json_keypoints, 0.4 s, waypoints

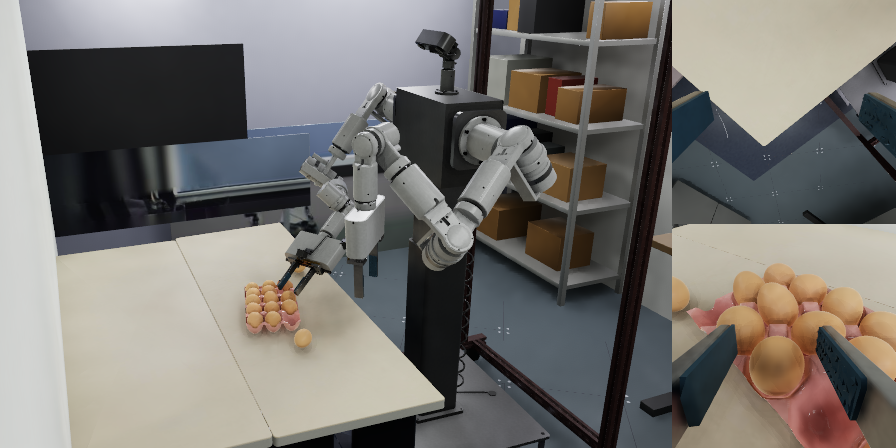R 496 66 76, 72 49 -49, 56 -83 0, 51. L 418 420 237, -4 -4 -100, -65 -76 6, 94. Camera 954 1672 870, -33 -88 -34, -94 35 0
{"right": {"points": [409.7, 7.2, 135.2, 476.2, 95.5, 76.5, 516.1, 36.7, 76.3]}, "left": {"points": [422.7, 424.5, 356.5, 380.6, 377.0, 239.8, 454.7, 463.4, 233.6]}}

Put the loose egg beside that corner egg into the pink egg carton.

{"right": {"points": [411.3, -43.2, 226.1, 448.9, 35.4, 134.4, 499.8, -26.1, 137.4]}, "left": {"points": [422.7, 424.3, 356.3, 380.5, 376.9, 239.6, 454.7, 463.2, 233.4]}}
